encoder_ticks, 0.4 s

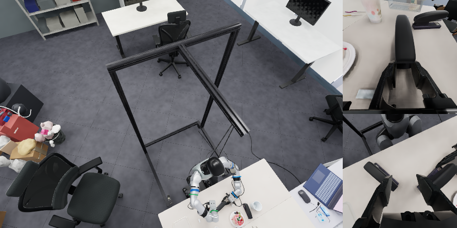R joints -89 -53 94 28 38 -42 91, 240 -110 96, -47 23 -85, 45 89 -1, 51. L joints -35 38 -36 16 -25 8 -53, 286 28 15, 13 -87 -48, -98 -18 6, 31. Camera 138 -433 1800, -44 23 -87, 47 88 0
1033,1446,3119,2365,2478,1568,3086,51,1644,2483,1633,2229,1765,2135,1442,31

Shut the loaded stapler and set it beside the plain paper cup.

1029,1388,3126,2263,2266,1268,3055,52,1849,2424,1696,1825,1731,2396,1938,18
